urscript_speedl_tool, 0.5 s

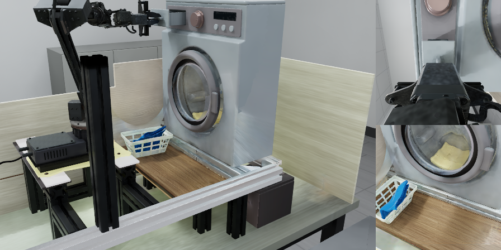R -94 72 1153, 84 1 55, -1 100 0, 7. Camera 497, 0 33 94, 100 0 0

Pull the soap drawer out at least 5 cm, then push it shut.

speedl(in_tool([0.000, -0.001, 0.059, 0.00, 0.00, 0.00]), a=5)
rq_move(255)
